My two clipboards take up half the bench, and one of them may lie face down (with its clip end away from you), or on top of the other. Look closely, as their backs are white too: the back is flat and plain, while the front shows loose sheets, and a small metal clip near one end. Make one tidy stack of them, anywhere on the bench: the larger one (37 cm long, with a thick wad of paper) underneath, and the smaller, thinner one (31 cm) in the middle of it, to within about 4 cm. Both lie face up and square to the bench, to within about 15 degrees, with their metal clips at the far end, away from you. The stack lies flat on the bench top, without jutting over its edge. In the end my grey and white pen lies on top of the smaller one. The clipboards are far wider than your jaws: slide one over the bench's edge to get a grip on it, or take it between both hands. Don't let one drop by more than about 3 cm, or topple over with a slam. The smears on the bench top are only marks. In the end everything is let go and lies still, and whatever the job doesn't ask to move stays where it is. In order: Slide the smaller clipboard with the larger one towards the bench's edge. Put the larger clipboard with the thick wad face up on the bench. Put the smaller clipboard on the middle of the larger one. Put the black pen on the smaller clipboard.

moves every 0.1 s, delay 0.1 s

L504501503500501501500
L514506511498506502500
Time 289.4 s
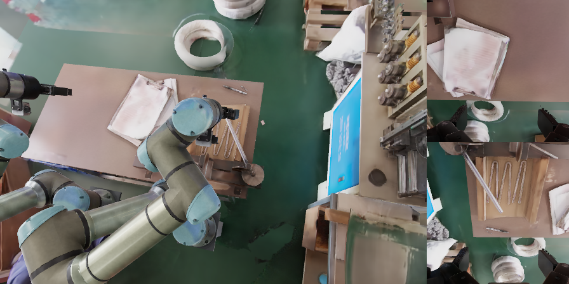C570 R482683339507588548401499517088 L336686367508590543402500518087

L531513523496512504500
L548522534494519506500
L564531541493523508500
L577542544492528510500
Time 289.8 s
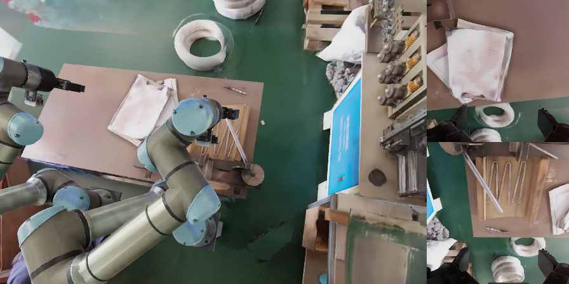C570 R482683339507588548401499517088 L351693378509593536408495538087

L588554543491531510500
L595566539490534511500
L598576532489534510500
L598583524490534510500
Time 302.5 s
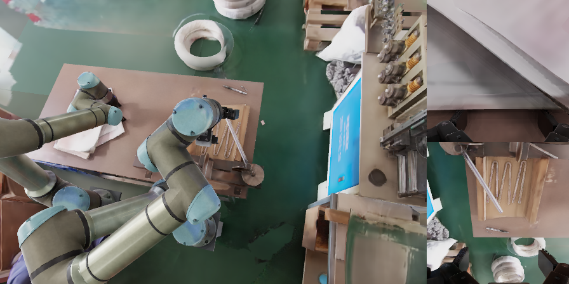C570 R482683339507588548401499517088 L342787391500600500460500592087

L484500499500499500500
L484500499
L484500498
L484500497
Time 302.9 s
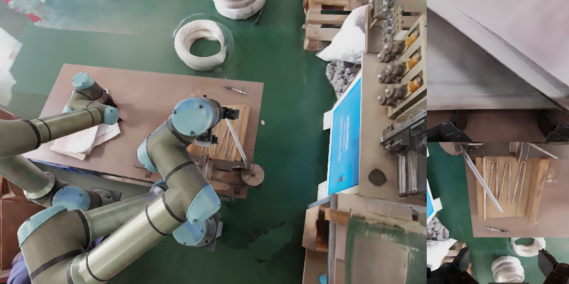C570 R482683339507588548401499517088 L336787390500600500459500591087

L483500498
L483499498500499500500
L484499498
L484500498
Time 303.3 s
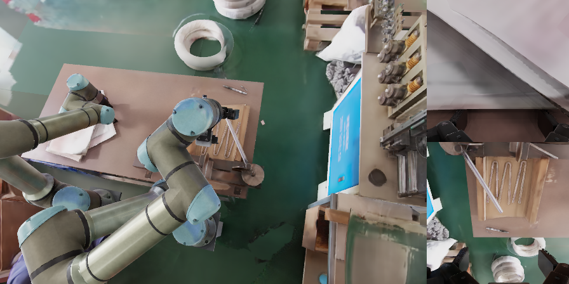C570 R482683339507588548401499517088 L330787389500600500459500591087

L484500498
L483500498
L484500498500499501500
L484500498
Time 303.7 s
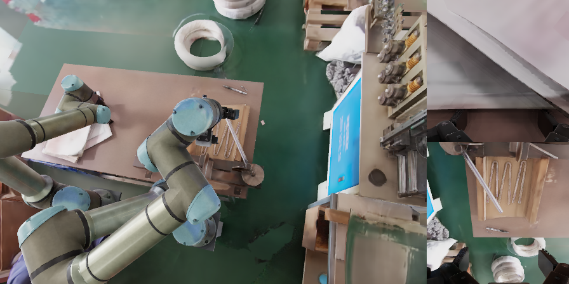C570 R482683339507588548401499517088 L325787389500600500458500591087

L484500498
L483500497
L483500497
L483500497
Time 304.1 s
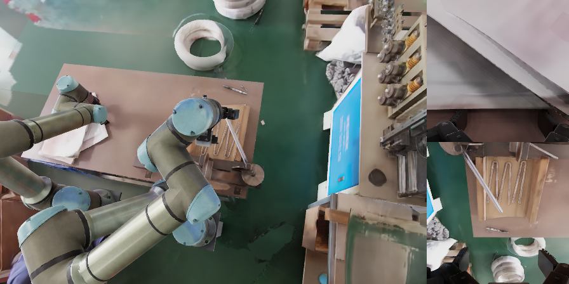C570 R482683339507588548401499517088 L318787388500600500458500591087

L484500498500499500500
L484500498
L484500498
L484500498
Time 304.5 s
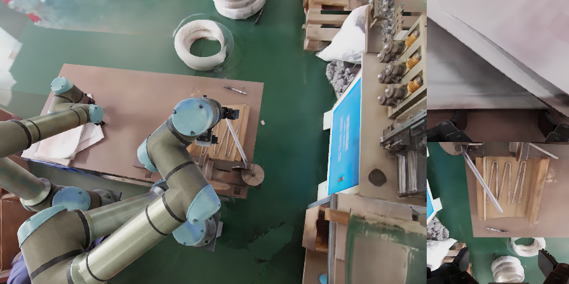C570 R482683339507588548401499517088 L313787387500600500457500590087

L484500498
L483500498500499500500
L483500498
L484500498
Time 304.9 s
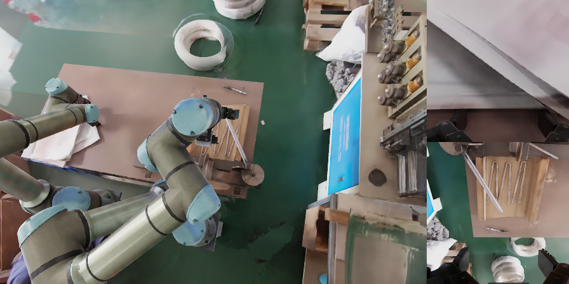C570 R482683339507588548401499517088 L307787385500600500456500590087

L484501498
L484501498
L483500498501499500500
L484500498
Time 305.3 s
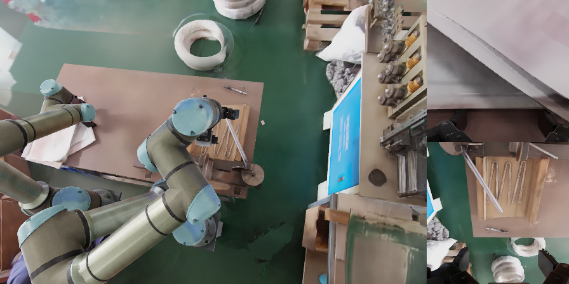C570 R482683339507588548401499517088 L302787384500600500456500590087

L484500498
L484500498
L483500498
L483501498
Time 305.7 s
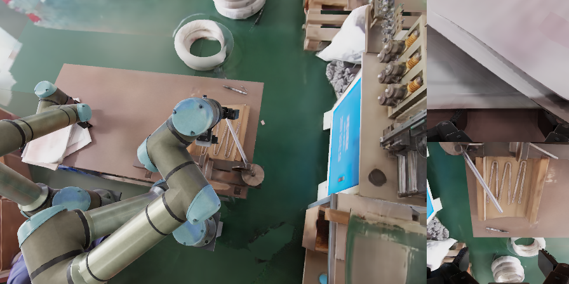C570 R482683339507588548401499517088 L295787383500600500455500589087

L484501498499499500500
L484501498
L484500498
L483500497
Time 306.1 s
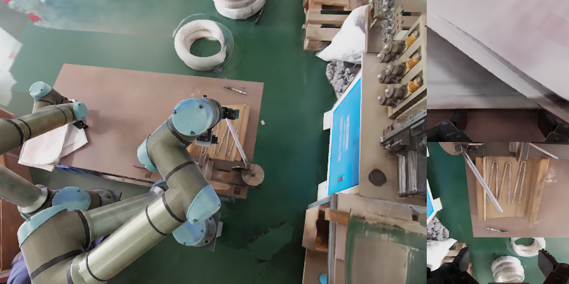C570 R482683339507588548401499517088 L290787382500600500455500589087

L484500497
L489501498
L491501499500499500500
L490501500
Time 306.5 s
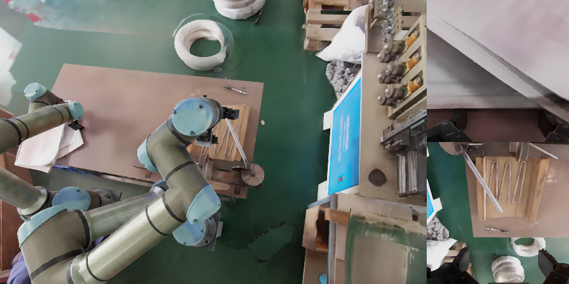C570 R482683339507588548401499517088 L286787381500600500454500589087

L489500499
L490500499
L491500499
L491500499
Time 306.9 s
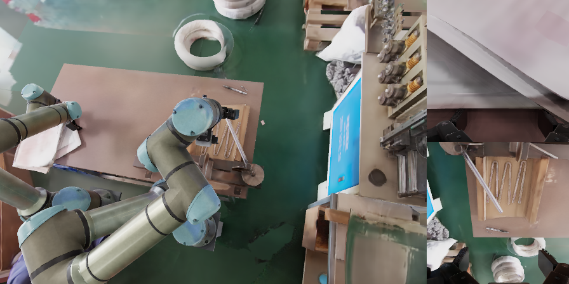C570 R482683339507588548401499517088 L282787381500600500454500589087

L492501499
L493501499
L493501500
L494500500
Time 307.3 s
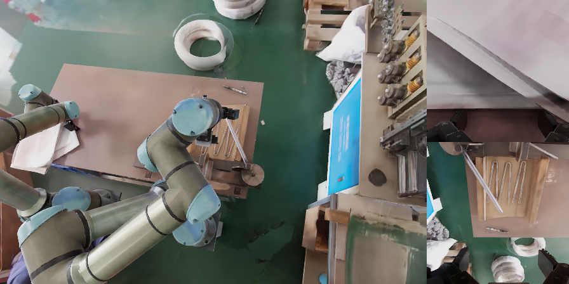C570 R482683339507588548401499517088 L280787380500600500454500589087

L494500500
L495500500
L495500500500499500500
L496501500
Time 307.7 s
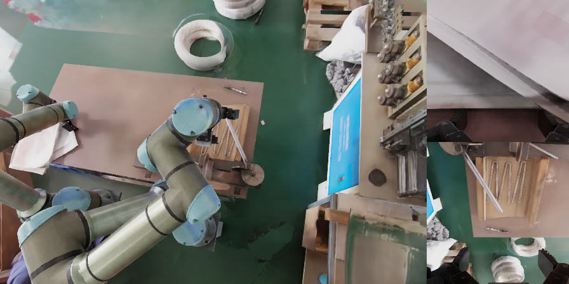C570 R482683339507588548401499517088 L278787380500600500454500589087

L496501500
L497501500
L497500500
L497500500
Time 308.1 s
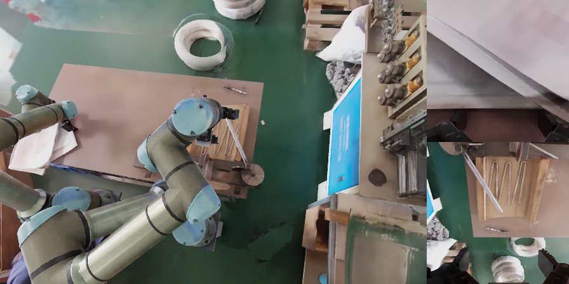C570 R482683339507588548401499517088 L277787380500600500453501588087

L496500500
L496500500
L497501500
L497501501
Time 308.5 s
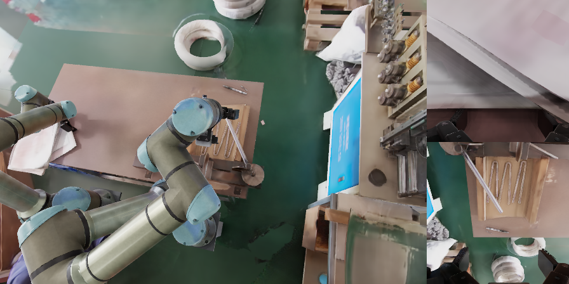C570 R482683339507588548401499517088 L276787379500600500453501588087

L497501501
L496500500
L497500500
L497500500
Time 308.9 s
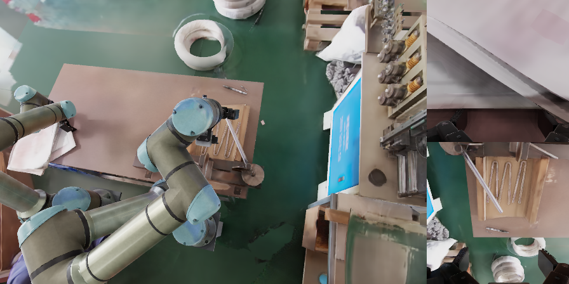C570 R482683339507588548401499517088 L275787379500600500453501588087

hold
hold
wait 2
L500496502
L502484506499498499500
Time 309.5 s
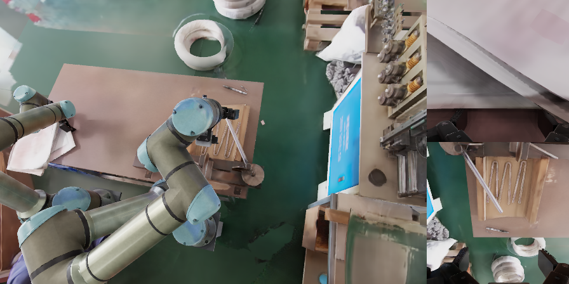C570 R482683339507588548401499517088 L275787379500600499453501588087

L504465511498496497500
L507446515498494495500
L509432514497494494500
L511423509497493493500
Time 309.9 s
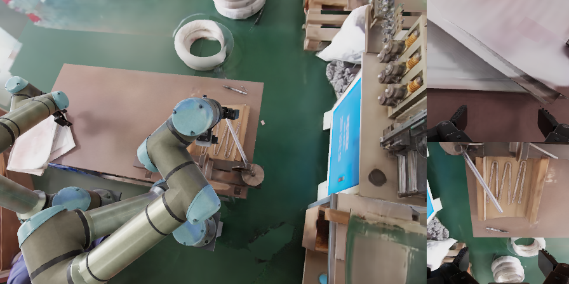C570 R482683339507588548401499517088 L277767384507600496447507585087

L512421503496494493500
L512426497497494494500
L511438495497495496500
L508459495499496497500
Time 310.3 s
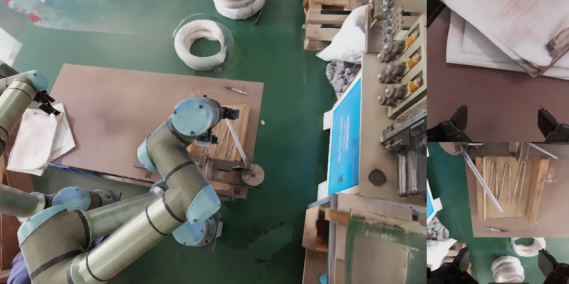C570 R482683339507588548401499517088 L280744383513599492442514581087

L504481498
L502495500
hold
hold
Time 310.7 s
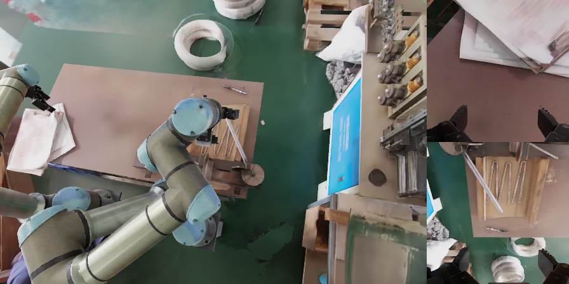C570 R482683339507588548401499517088 L281739383515599492441515580087

hold
L498499501499500500500
L492499503498498499500
L483500506495496497500
L473502509493493495500
L464503511491491493500
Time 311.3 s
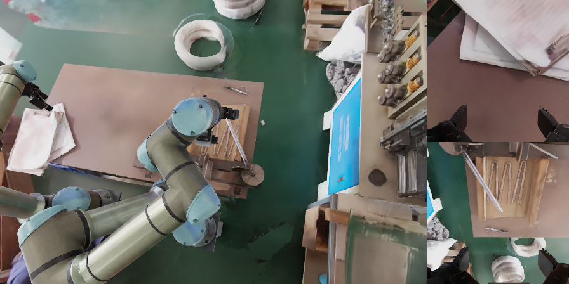C570 R482683339507588548401499517088 L276739384518598488439521576087

L455506511490489491500
L446508509489487489500
L439512506488485488500
L434515501488484487500
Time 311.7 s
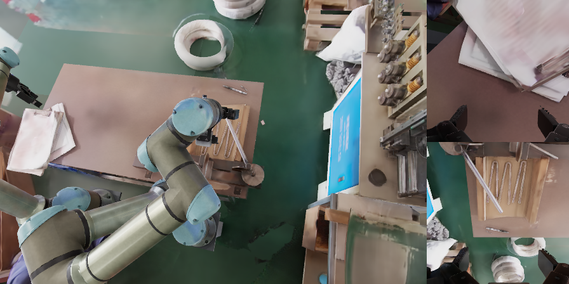C570 R482683339507588548401499517088 L258741388533592480431538562087

L431519496488483486500
L428522489489482485500
L428526482490481484500
L430528475491481484500
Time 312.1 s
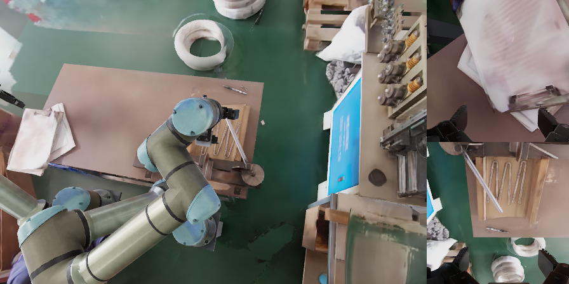C570 R482683339507588548401499517088 L229749383557579478429561536087

L434530469491481484500
L440531465492482484500
L448530462493483485500
L456529462495485486500
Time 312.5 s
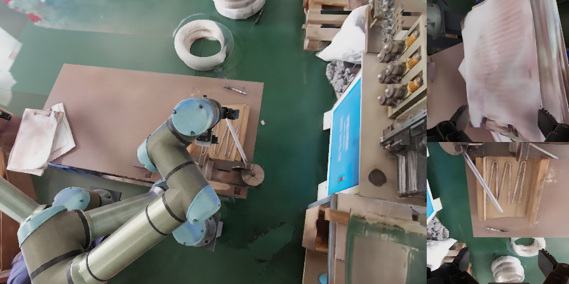C570 R482683339507588548401499517088 L210758372573566485436575517087

L463525464496486489500
L471522469497489491500
L480517475497491493500
L489512484498495495500
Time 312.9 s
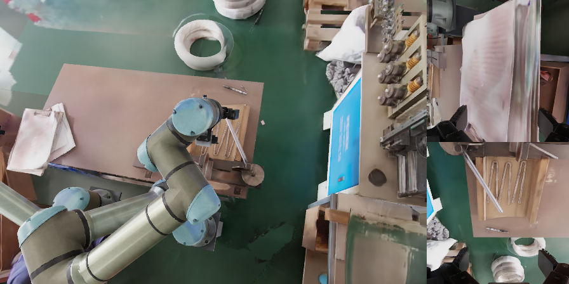C570 R482683339507588548401499517088 L199766361582556494444583504087

L495506493499497497500
L499503498
L500502500
L500502499
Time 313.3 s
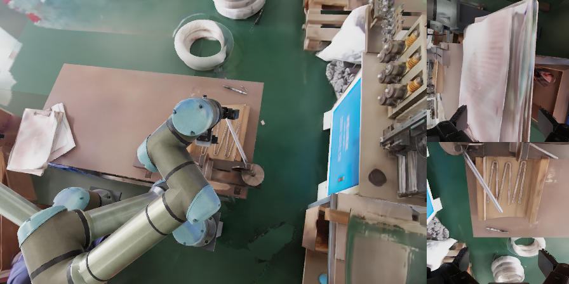C570 R482683339507588548401499517088 L198767359584554496446584502087

hold
hold
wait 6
L502503501
L508512501
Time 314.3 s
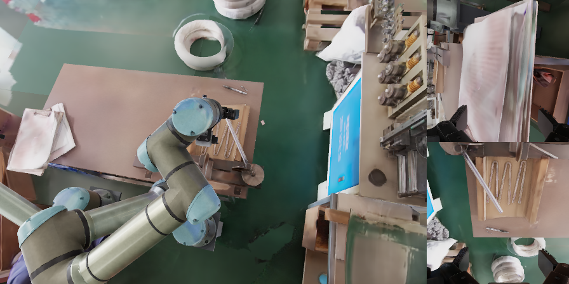C570 R482683339507588548401499517088 L198769359584554496446584502087

L517521502
L526526501501501501500
L531527499
L531524496
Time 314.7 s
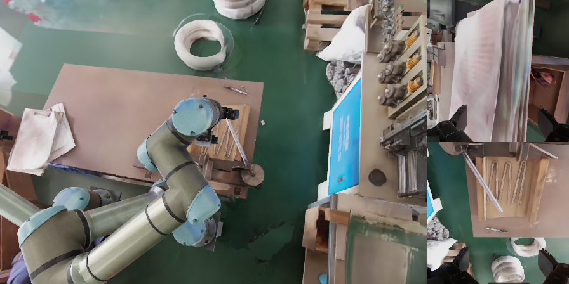C570 R482683339507588548401499517088 L207779359584554495446584503087

L522516497
L511506499
L503500501
L500497501
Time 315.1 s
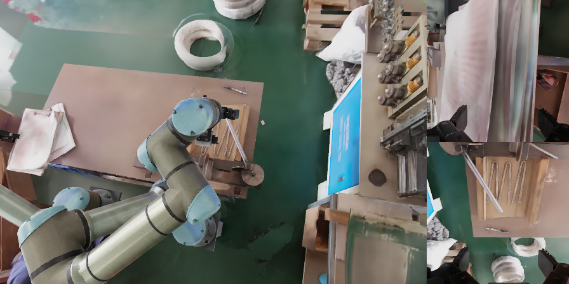C570 R482683339507588548401499517088 L212782358584554495446584503087

L500497501
L500497501
L500497501
hold
hold
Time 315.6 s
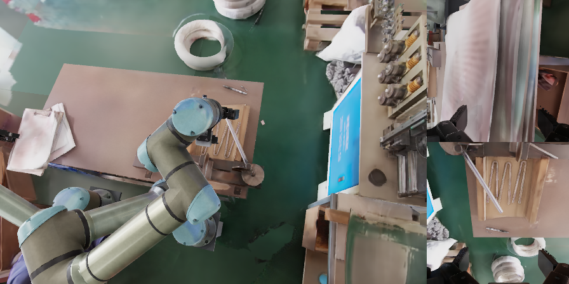C570 R482683339507588548401499517088 L212781358584555495446584503087

hold
L501494500500500500460
L501489500500500500460
L502484500500500500460
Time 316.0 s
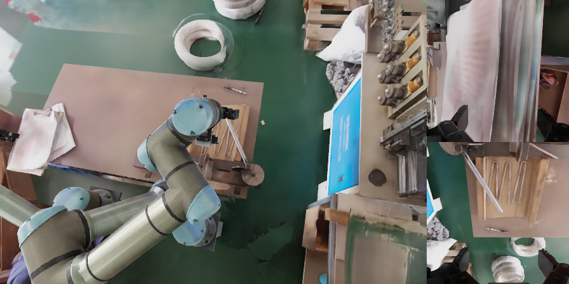C570 R482683339507588548401499517088 L212780358584555495446584503070

L502484500500500500460
L502483500500500500460
L503484500500500500460
L503485500500500500460
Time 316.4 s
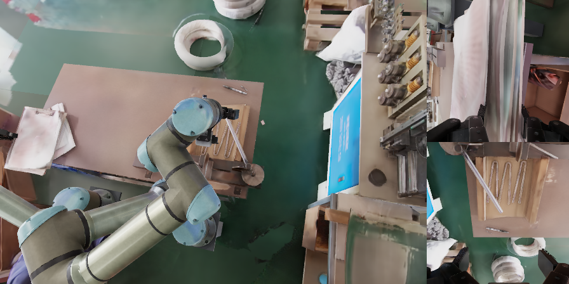C570 R482683339507588548401499517088 L213773358584555495446584503039

L503484500500500500460
L504485499500500500461
L504484499500500500463
L505485500500500500464
